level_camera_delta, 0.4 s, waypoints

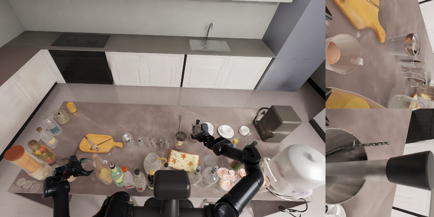R 313 1123 739, -31 56 77, 93 0 37, 102. L -487 1129 453, 64 57 52, 63 1 -78, 92. Camera 1241, 2 74 67, 100 -3 0

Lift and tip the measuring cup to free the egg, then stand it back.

R522434450500500501490 L500500500500500500501
